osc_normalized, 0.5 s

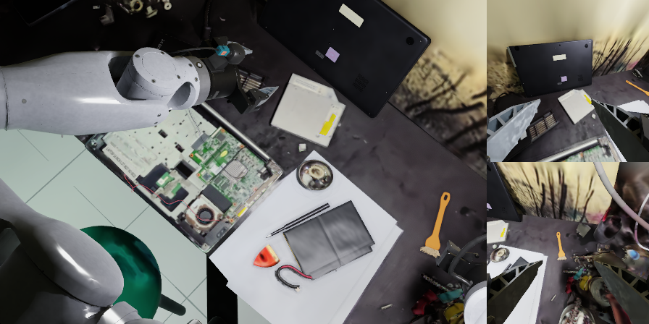R 444 -173 196, 53 14 -83, 18 -98 -5, 82. L 456 305 202, 78 -20 -59, -25 -97 0, 83. Camera 92 7 1102, 24 22 -95, 68 -74 0

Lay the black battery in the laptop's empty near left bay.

[-0.004, 0.110, -0.071, -0.049, -0.002, 0.345, -0.63, -0.103, -0.137, -0.069, -0.099, 0.060, 0.165, 0.79]
